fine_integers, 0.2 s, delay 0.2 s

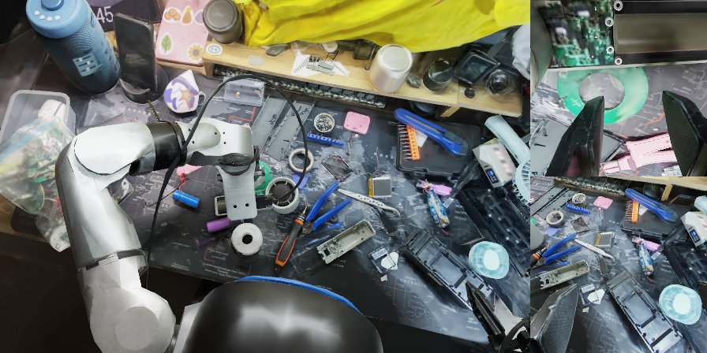R 160 -276 203, 74 35 -57, 39 -92 -6, 82. L 260 113 29, -1 -1 -100, -34 94 -1, 38. Camera 86 26 737, 26 6 -96, 23 -97 0
15960,-27568,20289,-25480,-4717,-13075,8220,25992,11314,2880,5415,-30851,161,3780

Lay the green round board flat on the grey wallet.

15962,-27566,20302,-25480,-4726,-13081,8220,25999,11533,2641,5345,-30863,-9,3650
